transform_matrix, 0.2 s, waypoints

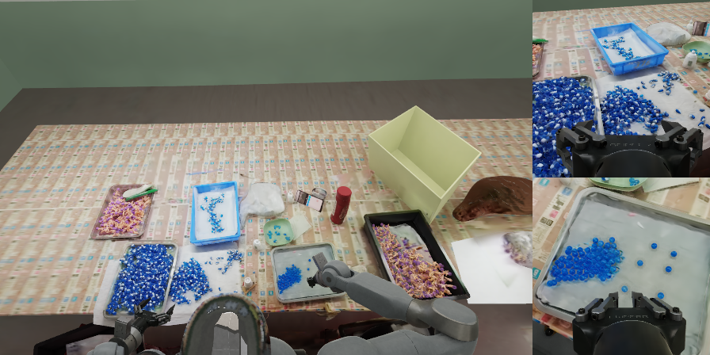R 401 -261 53, 31 15 -94, 42 -91 0, 20. L 293 335 158, 77 -23 -59, -27 -96 2, 102. Camera -89 -58 1297, 66 -1 -75, -2 -100 0
right matrix: 0.850 0.423 0.313 0.401 0.396 -0.906 0.148 -0.261 0.346 -0.002 -0.938 0.053; gripper: 0.020
left matrix: 0.574 -0.269 0.773 0.293 -0.145 -0.963 -0.228 0.335 0.806 0.019 -0.592 0.158; gripper: 0.102

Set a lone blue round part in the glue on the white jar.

right matrix: 0.853 0.431 0.296 0.404 0.407 -0.902 0.142 -0.261 0.328 -0.001 -0.945 0.048
